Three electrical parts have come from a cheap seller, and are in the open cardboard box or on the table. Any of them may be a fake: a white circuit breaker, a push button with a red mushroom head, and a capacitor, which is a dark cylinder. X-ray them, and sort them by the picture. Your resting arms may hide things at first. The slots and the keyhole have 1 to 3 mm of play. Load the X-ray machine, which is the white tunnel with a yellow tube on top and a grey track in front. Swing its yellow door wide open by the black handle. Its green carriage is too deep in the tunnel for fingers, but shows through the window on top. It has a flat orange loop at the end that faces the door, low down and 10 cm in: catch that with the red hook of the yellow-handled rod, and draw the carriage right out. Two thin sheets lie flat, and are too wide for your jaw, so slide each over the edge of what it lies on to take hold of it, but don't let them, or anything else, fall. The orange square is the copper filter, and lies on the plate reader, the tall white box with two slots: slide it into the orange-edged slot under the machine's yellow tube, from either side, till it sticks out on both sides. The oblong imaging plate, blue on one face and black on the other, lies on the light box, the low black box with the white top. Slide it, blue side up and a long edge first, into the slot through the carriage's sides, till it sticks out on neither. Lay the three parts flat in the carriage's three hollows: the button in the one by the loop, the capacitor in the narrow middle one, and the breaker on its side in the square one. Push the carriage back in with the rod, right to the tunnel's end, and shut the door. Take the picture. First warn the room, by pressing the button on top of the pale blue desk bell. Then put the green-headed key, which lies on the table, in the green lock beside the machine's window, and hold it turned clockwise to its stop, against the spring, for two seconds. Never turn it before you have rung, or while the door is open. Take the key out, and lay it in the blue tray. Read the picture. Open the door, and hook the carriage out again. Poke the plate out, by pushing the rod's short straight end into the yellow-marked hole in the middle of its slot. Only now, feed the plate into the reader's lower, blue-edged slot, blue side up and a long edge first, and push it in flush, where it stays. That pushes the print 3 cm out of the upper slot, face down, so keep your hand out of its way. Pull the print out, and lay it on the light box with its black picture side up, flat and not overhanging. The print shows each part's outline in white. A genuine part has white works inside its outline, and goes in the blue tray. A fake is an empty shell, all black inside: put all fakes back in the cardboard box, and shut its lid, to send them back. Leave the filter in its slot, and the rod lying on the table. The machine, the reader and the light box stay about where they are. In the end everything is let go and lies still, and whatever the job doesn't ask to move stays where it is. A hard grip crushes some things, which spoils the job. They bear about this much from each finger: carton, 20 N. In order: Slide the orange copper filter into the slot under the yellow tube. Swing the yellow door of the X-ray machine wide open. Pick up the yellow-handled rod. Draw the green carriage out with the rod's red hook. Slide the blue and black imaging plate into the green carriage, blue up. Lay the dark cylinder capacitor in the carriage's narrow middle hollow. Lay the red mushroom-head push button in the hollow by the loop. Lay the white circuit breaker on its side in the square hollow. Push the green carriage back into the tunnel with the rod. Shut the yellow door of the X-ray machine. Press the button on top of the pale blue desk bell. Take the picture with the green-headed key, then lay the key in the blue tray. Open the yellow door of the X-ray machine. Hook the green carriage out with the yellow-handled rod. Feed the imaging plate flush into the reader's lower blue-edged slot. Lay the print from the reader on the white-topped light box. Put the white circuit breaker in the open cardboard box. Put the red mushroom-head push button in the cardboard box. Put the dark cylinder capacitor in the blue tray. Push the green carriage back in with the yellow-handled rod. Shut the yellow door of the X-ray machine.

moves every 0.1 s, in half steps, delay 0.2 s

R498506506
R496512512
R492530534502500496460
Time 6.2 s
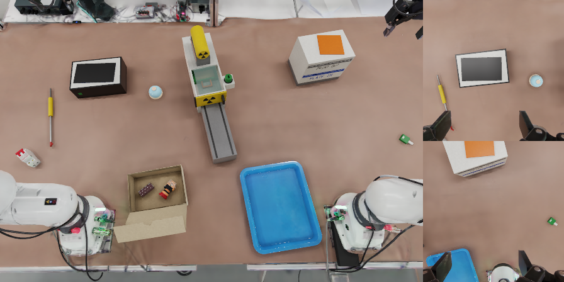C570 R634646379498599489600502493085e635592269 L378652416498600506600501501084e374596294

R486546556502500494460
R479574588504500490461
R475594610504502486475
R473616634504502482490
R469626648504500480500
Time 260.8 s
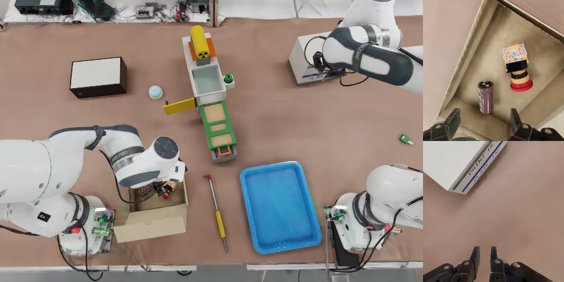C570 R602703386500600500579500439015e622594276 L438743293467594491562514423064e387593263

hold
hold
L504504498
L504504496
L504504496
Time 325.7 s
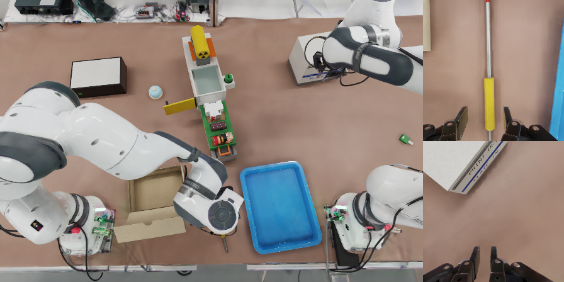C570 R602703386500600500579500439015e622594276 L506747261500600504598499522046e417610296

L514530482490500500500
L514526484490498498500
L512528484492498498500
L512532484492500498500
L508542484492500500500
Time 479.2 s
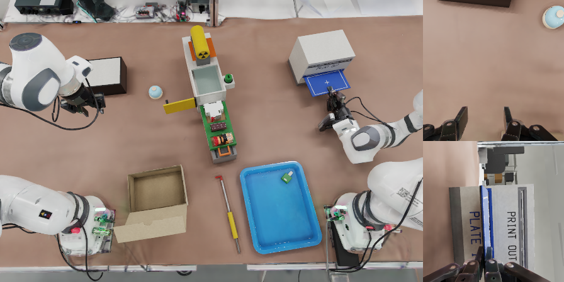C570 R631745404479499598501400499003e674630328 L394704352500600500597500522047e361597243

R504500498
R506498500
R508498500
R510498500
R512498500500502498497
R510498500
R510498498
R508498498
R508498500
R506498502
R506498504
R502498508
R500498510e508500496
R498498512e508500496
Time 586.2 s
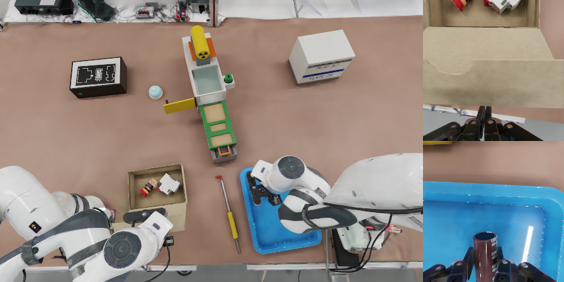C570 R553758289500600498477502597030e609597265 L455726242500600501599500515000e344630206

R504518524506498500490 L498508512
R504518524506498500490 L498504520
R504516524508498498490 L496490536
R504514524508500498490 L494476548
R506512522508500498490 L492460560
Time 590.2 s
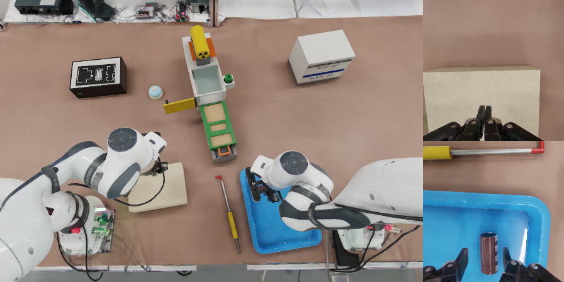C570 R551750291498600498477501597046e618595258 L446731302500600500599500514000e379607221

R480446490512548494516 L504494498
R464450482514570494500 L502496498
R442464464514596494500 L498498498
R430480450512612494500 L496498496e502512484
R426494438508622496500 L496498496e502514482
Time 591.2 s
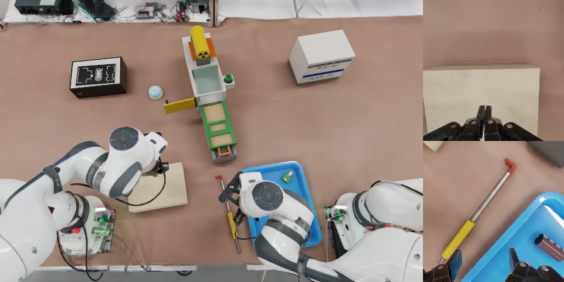C570 R525737267497600501573501569062e619606228 L447731301500600498599500514000e380608220

R474536462500582494500 L496496502
R484546484502562492500 L496498502e502514480
R496546508502542492500 Le504512484
R504542520502528492500 L496502502
R506532526502520494500 L496502502
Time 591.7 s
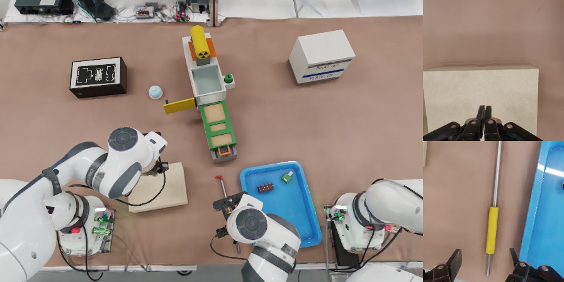C570 R518740253498600500595503530062e617614218 L447730301500600500599500514000e380610218

R508522526502516494500
R508518524502514494500
R510516522502512494500
R510516522502512494500
R510516522502512494500
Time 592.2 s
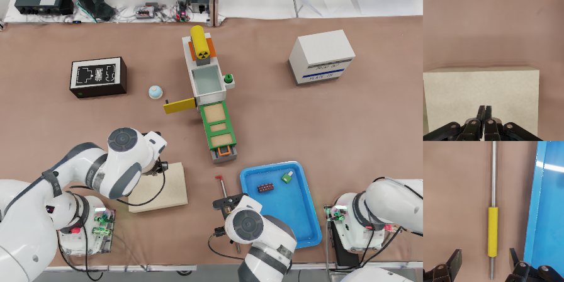C570 R518742254498600499596502527062e615616216 L446730302500600500599500514000e381611217

R510516522502510494500
R506510518502506496500
R504506510
hold
R500498496
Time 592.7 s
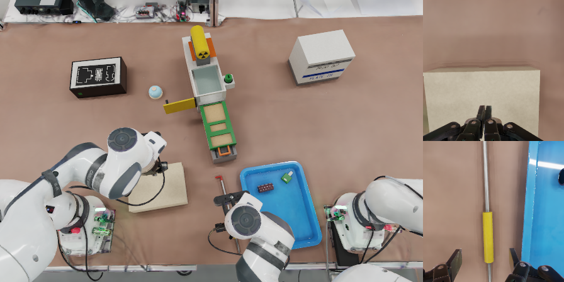C570 R519744257500600500598500522062e613617216 L446730302500600500599500514000e381611217

R500498496
R500498496
hold
hold
hold
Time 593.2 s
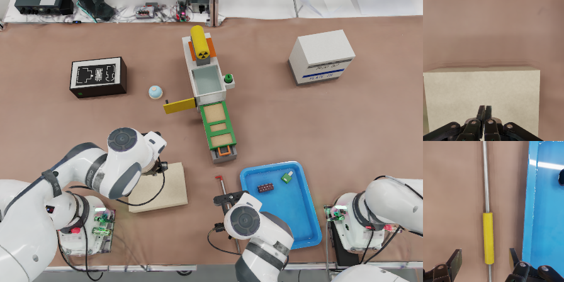C570 R519744256500600500598500522062e613617216 L446730302500600500599500514000e381611217

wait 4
R502498502
R502498504
R502498504
R502498504
R502504504 L502494500
R502512504 L504486502500502500500
R502526504500500500484 L510472520500512500500
R502542502500502500484 L518458536500524500500
R498556504500502500484 L528452578500544502500
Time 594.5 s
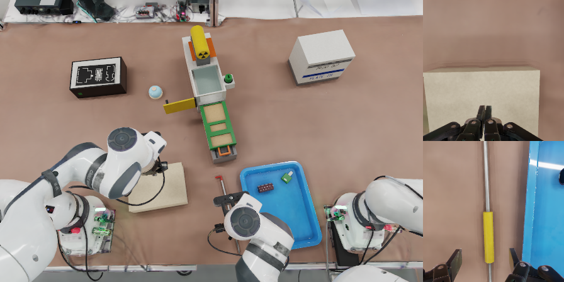C570 R519745256501600500598499522062e612618216 L446730302500600500599500513000e382610218

R494564506 L535452614500560504500
R490566506 L535462652498574504500
R486564506 L535470678494584502500
R482558504 L515478690492588500500
R478552502498496506500 L495482690490588498500
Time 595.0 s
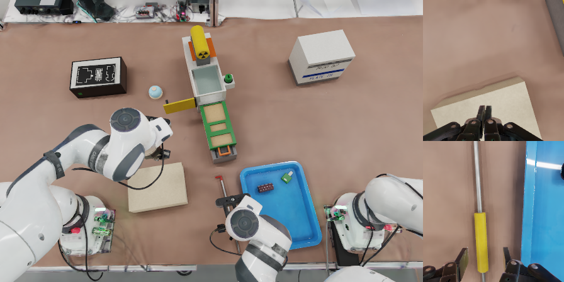C570 R522754256503600501598497520046e609620215 L449721320498600504597503475000e387605229

R478542500498496506500 L457482678490588498500
R478534498498496506500 L429482664492586498500e469458666
R478526496496496506500 L403478651496584498500e459472630
R478520496496496506500 L389476643500580498500
R478514496496496506500 L389476635502576498500
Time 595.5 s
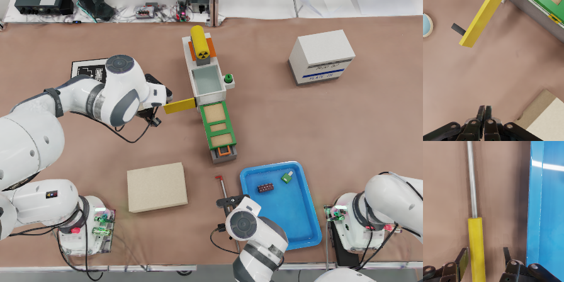C570 R522761257503600502598496520046e605624213 L437718352499600499568500427000e391595257

R478510496496496506500 L393476629504570500500
R478506496494496506500 L411480611504560502500
R478506494494496506500 L427484598504550502500
R478506494494496506500 L454488572502536502500
R482506496496498504500 L470492554502524504500
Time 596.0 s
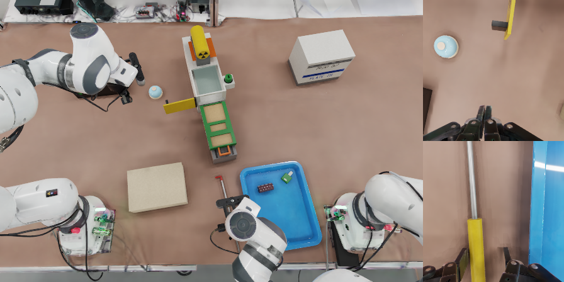C570 R521762257503600502598497520046e604626213 L416714372501600499532499405000e385593270

R488504498 L486494536502514504500
R494502498 L494494526502508504500
R498500498500500502460 L498492520502506504500
R500500498500500500460 L496492518502504504500
R502500500500500500460 L496492518
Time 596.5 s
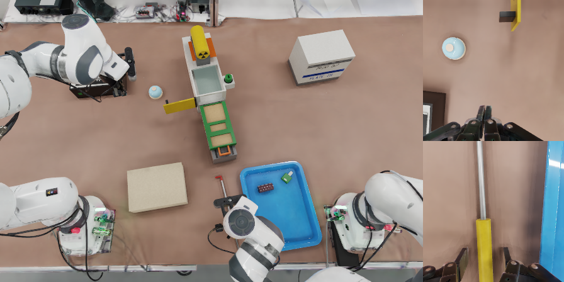C570 R519763256501600500598499521046e602626213 L413714377502600499523499403000e383593275

R502500500500500500469 L496494518
R504500500500500500483 L498494516
R504500500500500500483 L498498510
R504500500500500500483 L500500504
L500502500
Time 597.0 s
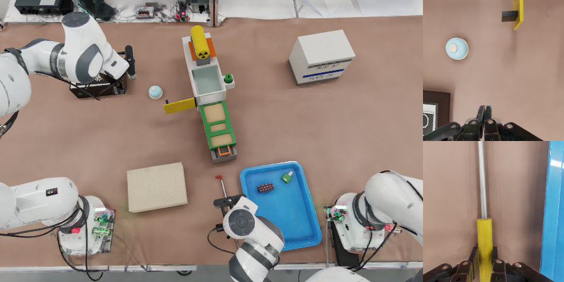C570 R518763256500600500598500521018e602626213 L412713379500600501521501402000e383593275

hold
hold
hold
hold
hold
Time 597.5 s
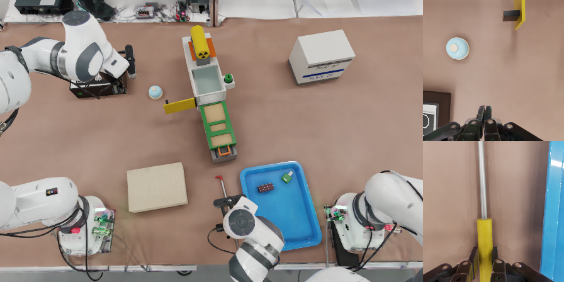C570 R518763256500600500598500521018e602626213 L412713379500600500522500402000e383593277

hold
hold
hold
hold
hold
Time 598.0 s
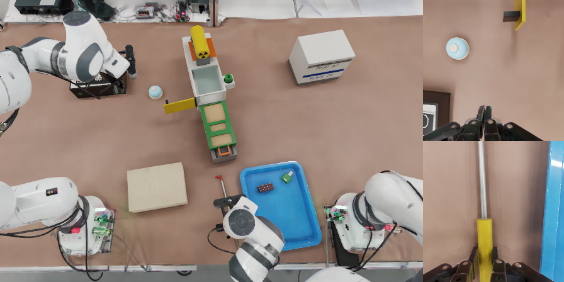C570 R518763256500600500598500521018e602626213 L412713379500600500522500402000e383593277

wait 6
R504494500
R504488500
R504468500
R502448500
R500406498498498494490
R502372498496496486490
R512340512492498474490
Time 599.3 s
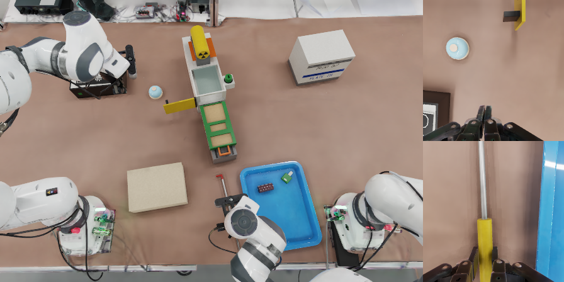C570 R519759258500600502597500522018e605624214 L412713379500600500522500402000e383593277

R520322526490498464490
R528342562492502456490e486442570
R529366594494504452490e452462570
R525420610500506458490
R517462618504506464490
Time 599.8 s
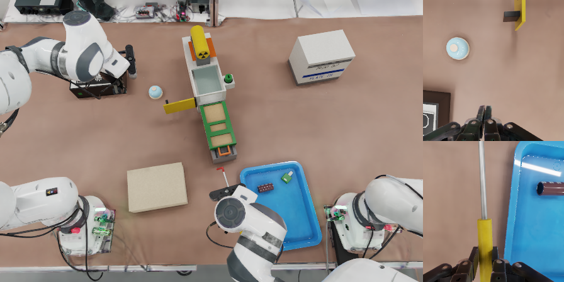C570 R524733263520598498595481527018e609617219 L412713379500600500522500402000e383593276

R505490594506504476490
R500504570506500482490
R496498546508498488490
R496490532508496490490
R496484528510496492490
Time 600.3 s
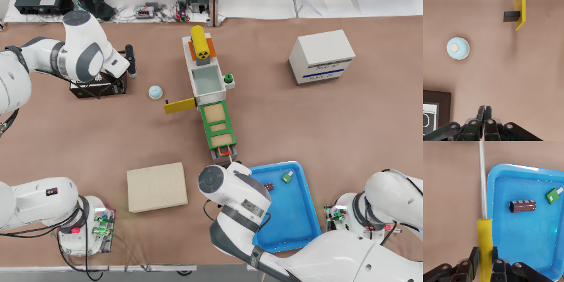C570 R526732276532595495592470523018e600616225 L412713379500600500522500402000e383593276

R496482530510496494490
R496482530510496494490
R496482532510498494490
R494484528508498494490
R496488522506502496490
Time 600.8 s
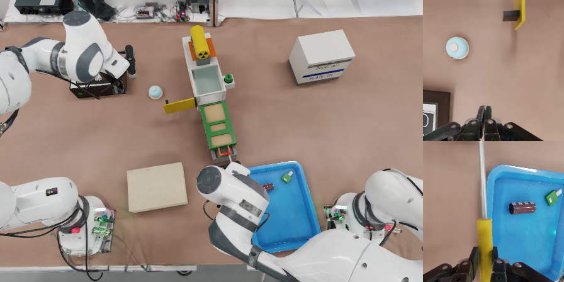C570 R526732277533594498591468525018e599617225 L412713379500600500522500402000e383593276

R496492514
R500498504
hold
R502502494
R502502494
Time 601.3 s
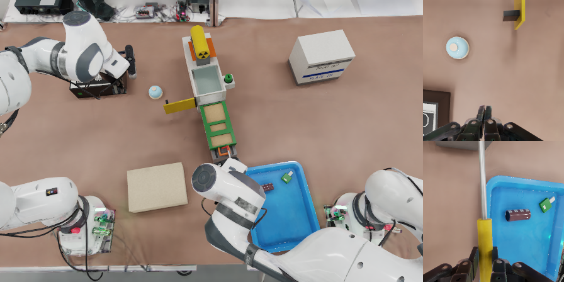C570 R526730280535594500591466524018e597618226 L412713379500600500522500402000e383593276

R502500494
R500500496
R500500496
hold
hold
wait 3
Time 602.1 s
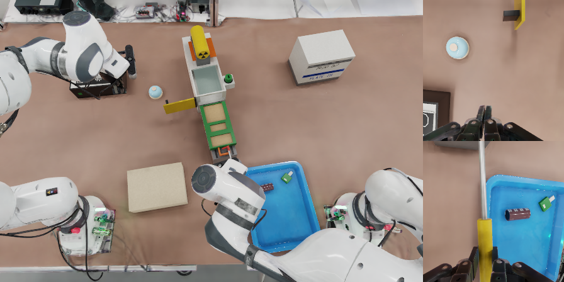C570 R526730279535594500591466523018e597618225 L412713379500600500522500402000e383593276

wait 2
R500502500
R500504502
R500512502
R502518502
R500526504
R500534506
R500538508
R498540508
R496538508
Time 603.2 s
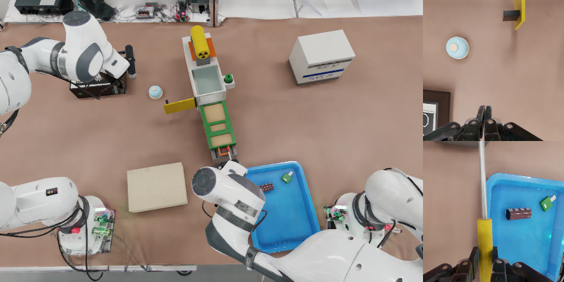C570 R526733279536593501591465524018e597618225 L412713379500600500522500402000e383593276

R494536506
R494532506
R494528504
R492524504496502504490
R492520502496502506490
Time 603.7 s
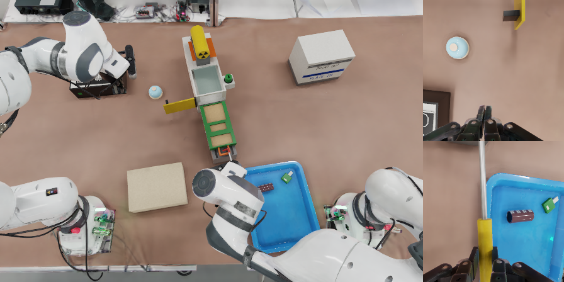C570 R527736280537593502590464524018e596619225 L412713379500600500522500402000e383593276

R490518502496502506490
R490516502496502506490
R492516502496502506490
R492514506
R494512514
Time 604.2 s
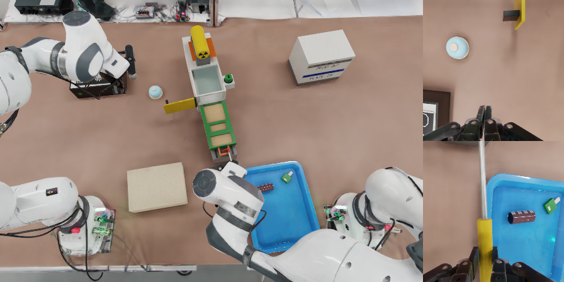C570 R526737280536593501591465523018e595619225 L412713379500600500522500402000e383593276

R494506520
R492504526
R488502532
R484500544
R478498556
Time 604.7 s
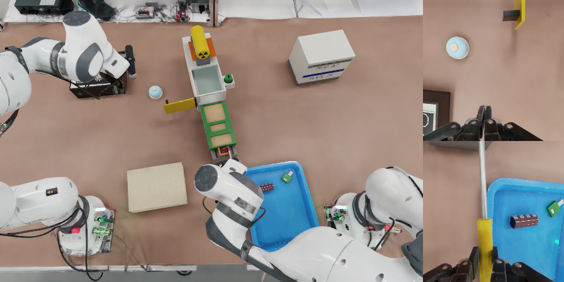C570 R526739283535594500591466522018e593620226 L412713379500600500522500402000e383593276

R474498576
R469498592
R469498602
R469498606
R469498604
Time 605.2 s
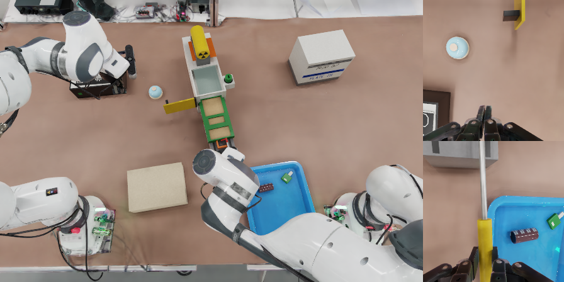C570 R523739295534594499592468522018e587622231 L412713379500600500522500402000e383593276

R469496604500496496490
R469496602500496496490
R469494602500494496490
R469494602502494496490
R471492602502494496490
